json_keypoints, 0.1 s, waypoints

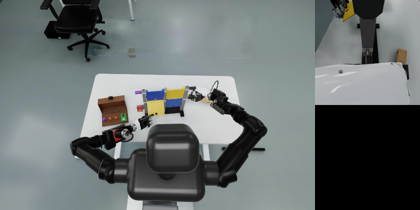R 506 -178 182, -9 76 -65, 99 12 0, 17, tips -54 118 196, -56 174 188, -64 128 153, -84 130 144, -104 131 134. L 393 74 139, 60 -73 32, 51 5 -86, 2, tips 38 135 189, 46 172 196, 56 130 159, 76 134 150, 96 137 141. Camera -93 30 1190, 47 2 -88, 3 -100 -1
{"right": {"points": [516.5, -268.6, 260.1, 487.5, -180.2, 182.1, 524.7, -175.8, 182.2], "thumb": [-54.1, 118.2, 195.9], "index": [-55.9, 173.6, 187.6], "middle": [-63.5, 128.3, 152.6], "ring": [-84.0, 130.5, 144.3], "little": [-103.5, 130.9, 133.9]}, "left": {"points": [320.9, 162.3, 101.3, 399.1, 75.0, 129.6, 387.8, 73.9, 148.7], "thumb": [37.7, 135.1, 188.7], "index": [45.7, 172.1, 196.0], "middle": [55.6, 130.4, 159.0], "ring": [75.7, 134.3, 150.1], "little": [95.6, 137.5, 141.0]}}

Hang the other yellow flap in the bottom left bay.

{"right": {"points": [516.0, -261.0, 259.6, 494.8, -171.5, 181.9, 514.7, -169.0, 181.9], "thumb": [-54.1, 117.9, 195.9], "index": [-55.9, 173.4, 187.7]}, "left": {"points": [321.7, 162.2, 101.9, 399.4, 75.0, 131.4, 389.2, 74.0, 148.6], "index": [45.7, 172.0, 196.0]}}
